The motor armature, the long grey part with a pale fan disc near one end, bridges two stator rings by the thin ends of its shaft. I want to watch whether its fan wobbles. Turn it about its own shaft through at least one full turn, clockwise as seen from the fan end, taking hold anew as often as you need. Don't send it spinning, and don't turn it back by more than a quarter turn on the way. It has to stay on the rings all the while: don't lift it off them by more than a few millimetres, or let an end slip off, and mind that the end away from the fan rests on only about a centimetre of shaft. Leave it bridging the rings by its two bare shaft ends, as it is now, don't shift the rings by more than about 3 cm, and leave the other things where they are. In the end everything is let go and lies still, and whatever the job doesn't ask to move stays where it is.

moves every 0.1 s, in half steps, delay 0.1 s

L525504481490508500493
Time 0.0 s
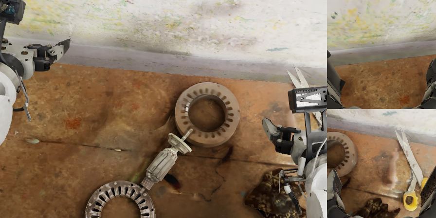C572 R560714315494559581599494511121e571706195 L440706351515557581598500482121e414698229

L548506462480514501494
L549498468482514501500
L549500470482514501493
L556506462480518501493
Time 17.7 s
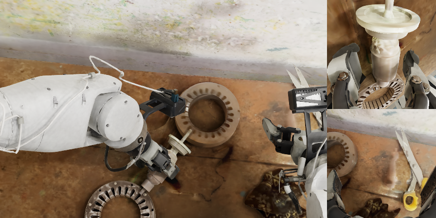C572 R560714315494559581599494511121e571706195 L500747297534593484576463447058e428634281

L498496500523500529500
L498498500523500529500
L500498500523500529500
L500498498523500531500
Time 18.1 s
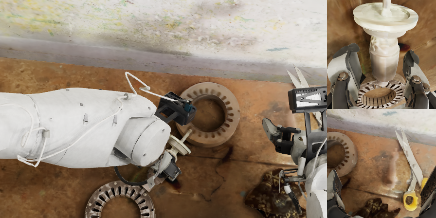C572 R560714315494559581599494511121e571706195 L500747297513599501582490443058e438628281

L500498500523500531500
L500498500523500529500
L500498502523500529500
L500498502523500531500
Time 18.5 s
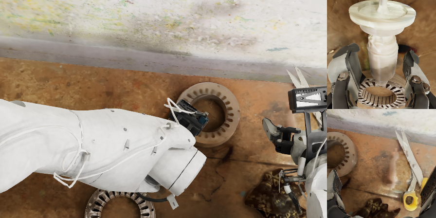C572 R560714315494559581599494511121e571706195 L499747297491598517582517445058e451627278

L500498502523500531500
L500500502515500517500
L500502500504500506500
L496500504
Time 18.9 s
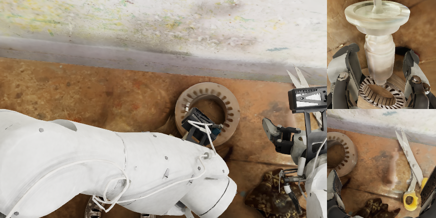C572 R560714315494559581599494511121e571706195 L500747297478594527578534447058e461628275

hold
hold
hold
L498500500500500500472
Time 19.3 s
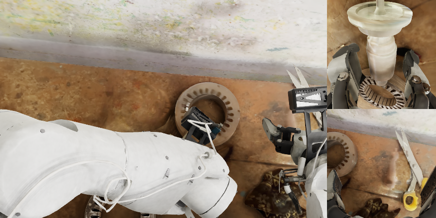C572 R560714315494559581599494511121e571706195 L499747297478594527578534448058e461628275

L500500500500500500472
L500500500500500500482
L500500500500500500493
L500500500500500500493
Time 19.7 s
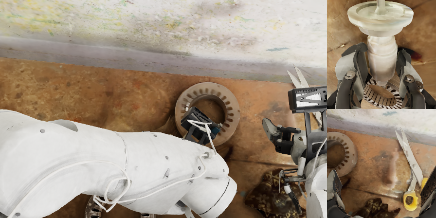C572 R560714315494559581599494511121e571706195 L499747297478594527578534448038e459628276

L500500500500500500493
L500500500496500492490
L502500500489502486490
L502500500483502479490
L502500500479504473490
L502500500477504469490
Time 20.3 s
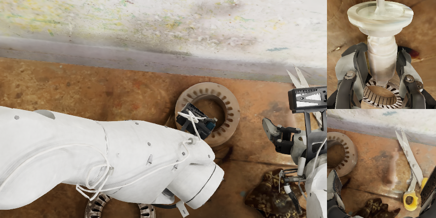C572 R560714315494559581599494511121e571706195 L500747297491598517581517443038e452627278

L502498500477502469490
L502498500477502469490
L502498500477502469490
L500498502479502469490
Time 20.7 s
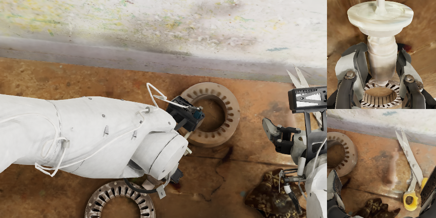C572 R560714315494559581599494511121e571706195 L501747296514599499580488441038e439628281

L500498504479502471490
L500498504477502471490
L502498506477500469490
L502498506479500469490
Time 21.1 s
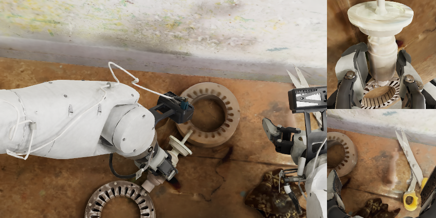C572 R560714315494559581599494511121e571706195 L501746296535592482573461443038e429633281

L502498506479500471490
L502498506477502469490
L502498506477502469490
L502500508483498477490
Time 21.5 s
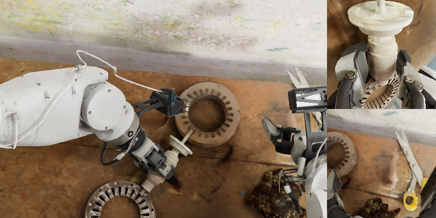C572 R560714315494559581599494511121e571706195 L501746295552578466560438450038e424641280

L502500508487498483490
L502500506494500490516
L502500504498498496516
L502498502500500500512
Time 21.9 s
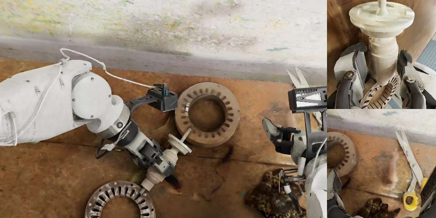C572 R560714315494559581599494511121e571706195 L501746296558572462555431454051e424647279

hold
hold
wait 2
L500500500511498512500
L498502500521498523500
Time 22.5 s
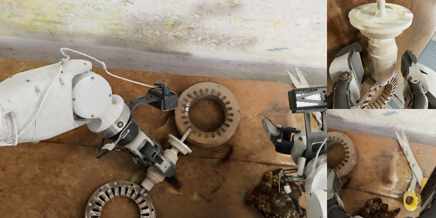C572 R560714315494559581599494511121e571706195 L501746297556575465559434453053e424645279

L498496496523500529505
L496498498523500529506
L500496496523502529500
L498498496523502529500
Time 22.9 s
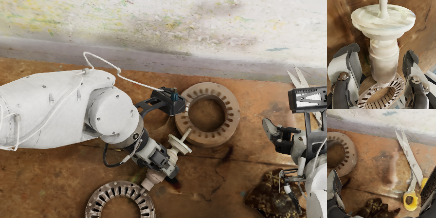C572 R560714315494559581599494511121e571706195 L501747297539590480571457445058e427635281

L500498496525502529500
L498498496523502531500
L498498496523502531500
L500498498523500529500
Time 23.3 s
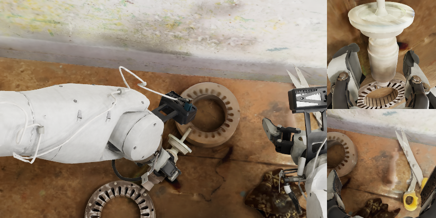C572 R560714315494559581599494511121e571706195 L500747297518598497578484439058e436629281

L498500496523500529500
L498500498523500529500
L500500498521500529500
L500500500521500531500
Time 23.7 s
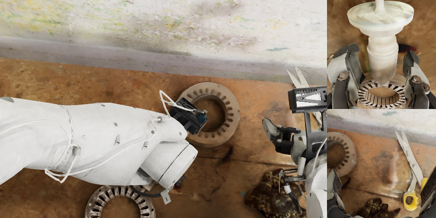C572 R560714315494559581599494511121e571706195 L500747297496599513579511440058e449627279

L498498500523500531500
L498498500523500531500
L500500500513500517500
L502502500504502504500
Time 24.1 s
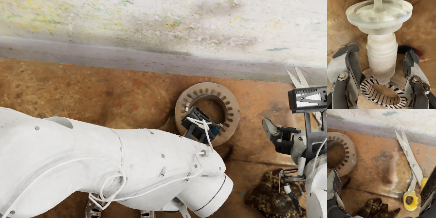C572 R560714315494559581599494511121e571706195 L500747297478594527575534443058e460627275

L496502502
L496502500
L496502502
L496500502
hold
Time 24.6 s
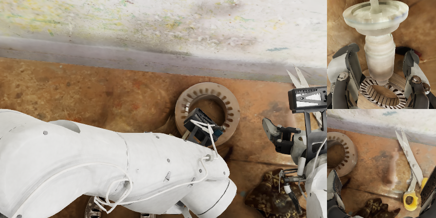C572 R560714315494559581599494511121e571706195 L500747297478594527575534443058e461628275

hold
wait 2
L500500500500500500472
L500500500500500500472
L500500500500500500482
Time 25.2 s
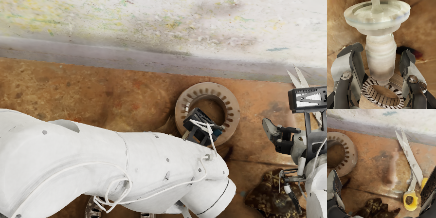C572 R560714315494559581599494511121e571706195 L499747297478594527575534443038e461627275

L500500500500500500493
L500500500500500500493
L500500498500500500493
L502500498496500494490
L502500498489500488490
L502500500483502479490
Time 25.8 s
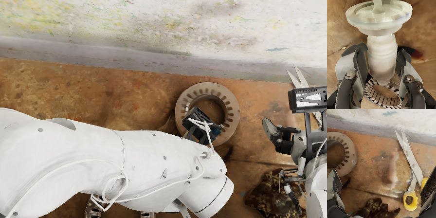C572 R560714315494559581599494511121e571706195 L499747297481595524576530442038e457627276

L504500500479504471490
L502500498477502469490
L502500498477502469490
L502500498477502469490
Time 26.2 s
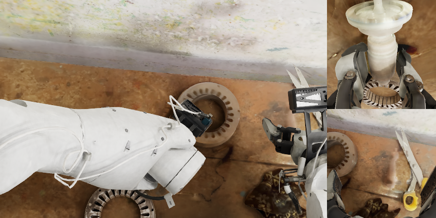C572 R560714315494559581599494511121e571706195 L500747297503600508578503437038e445626280

L502500500477502471490
L502500500477502471490
L502500502477502471490
L500500502477500471490
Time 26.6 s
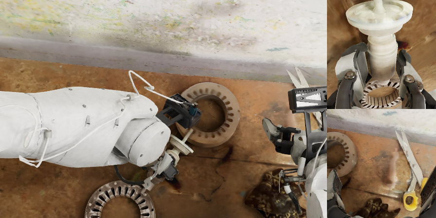C572 R560714315494559581599494511121e571706195 L501746296524597491573475437038e434629281

L500500504477500469490
L502500504477500469490
L502500506479500471490
L502500506479500471490
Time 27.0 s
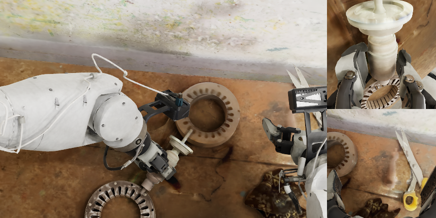C572 R560714315494559581599494511121e571706195 L501746296544586474564450442038e426637281

L502498506477500469490
L502500506481500475490
L504500508487500483490
L504500506494498492516
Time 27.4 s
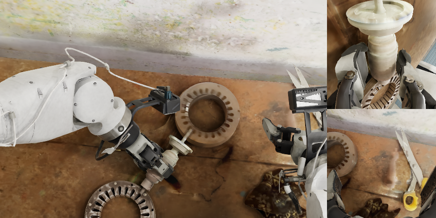C572 R560714315494559581599494511121e571706195 L501746296557573462552432449038e424645279

L504500506498498498516
L504500502500498500512
hold
hold
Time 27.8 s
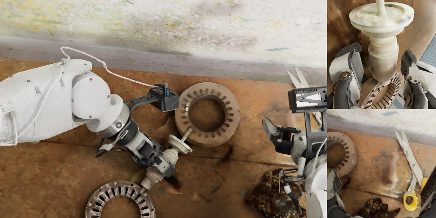C572 R560714315494559581599494511121e571706195 L501746296559572462552431450053e424647279

hold
hold
L500500502511500512500
L498502502521498523500
L500496498523500529506
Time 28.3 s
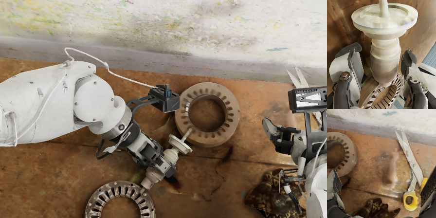C572 R560714315494559581599494511121e571706195 L501747297553579469559440446053e425643280

L498496496523500529506
L500496496523500529500
L498498496523500531500
L500498496523502529500
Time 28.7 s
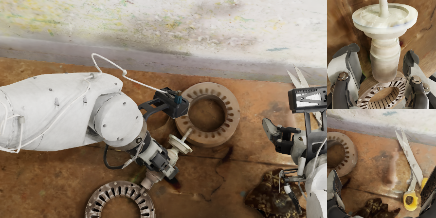C572 R560714315494559581599494511121e571706195 L500747297534593484571464439058e429633281

L500498496523502529500
L498498496523500531500
L500498496523500531500
L500498498523500529500
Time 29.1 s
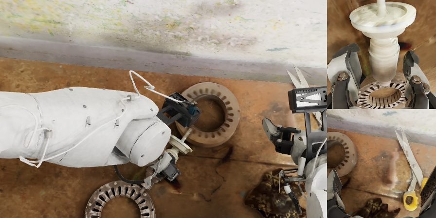C572 R560714315494559581599494511121e571706195 L500747297512599501577491436058e439628280

L500500498523498529500
L498500498523498529500
L500500496521498529500
L498498500523498531500
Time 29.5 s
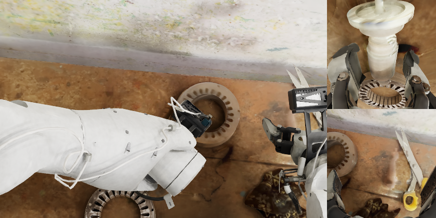C572 R560714315494559581599494511121e571706195 L499747297491598518577518439058e451626278

L500498502523498531500
L502500500513500517500e537514486
Le506510498
hold
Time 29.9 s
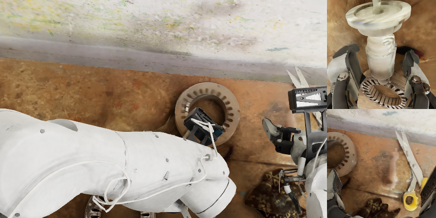C572 R560714315494559581599494511121e571706195 L499747297478594527574534442058e461628275

hold
hold
L498502500500500500472
L498502500500500500472
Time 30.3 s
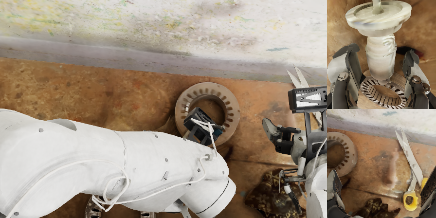C572 R560714315494559581599494511121e571706195 L499747297478594527574534442049e460628275

L500500500500500500482
L500500498500500500493
L500500500500500500493
L500500500500500500493
L500500500496500494490
L502500498491502486490
